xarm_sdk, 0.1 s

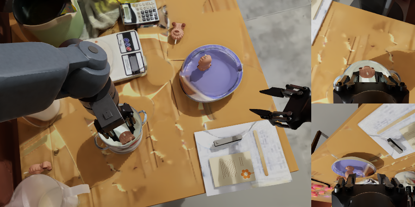R 409 -173 121, 40 65 -65, -86 51 -1, 50. L 343 153 52, -16 -9 -98, -51 86 0, 36. Camera 141 -4 855, 34 9 -94, 2 -100 -9
right.set_servo_cartesian([408.8, -172.9, 121.3, -178.9, 49.6, -119.9])
right.set_gripper_position(411)
left.set_servo_cartesian([343.2, 152.8, 52.4, 180.0, -10.6, -149.2])
left.set_gripper_position(294)

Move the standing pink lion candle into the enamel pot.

right.set_servo_cartesian([408.9, -173.1, 121.1, -178.9, 49.6, -119.9])
right.set_gripper_position(414)
left.set_servo_cartesian([343.8, 152.9, 51.4, 180.2, -10.1, -149.3])
left.set_gripper_position(241)
